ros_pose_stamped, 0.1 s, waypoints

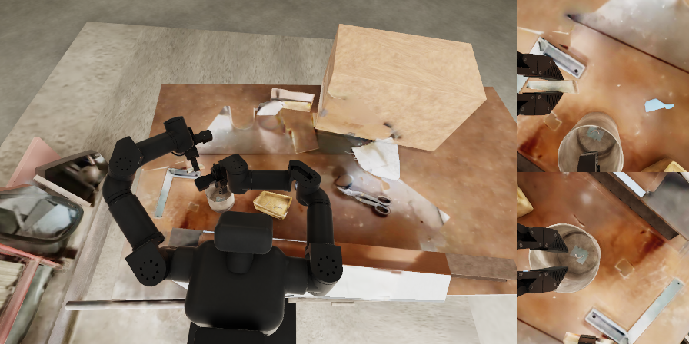R 419 152 145, 8 15 -99, 79 59 15, 26. L 509 282 169, 0 0 -100, -87 -50 0, 20. Camera -150 -45 1297, 51 2 -86, 8 -100 2
right_pose: {position: {x: 0.4186, y: 0.1520, z: 0.1451}, orientation: {x: 0.446, y: 0.891, z: 0.085, w: 0.001}}
right_gripper: {position: 0.0256}
left_pose: {position: {x: 0.5093, y: 0.2819, z: 0.1688}, orientation: {x: -0.865, y: 0.502, z: 0.002, w: 0.002}}
left_gripper: {position: 0.0195}

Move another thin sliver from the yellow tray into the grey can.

right_pose: {position: {x: 0.4209, y: 0.1221, z: 0.1651}, orientation: {x: 0.480, y: 0.874, z: 0.077, w: 0.002}}
right_gripper: {position: 0.0270}
left_pose: {position: {x: 0.5101, y: 0.2814, z: 0.1680}, orientation: {x: -0.862, y: 0.507, z: -0.003, w: 0.002}}
left_gripper: {position: 0.0000}
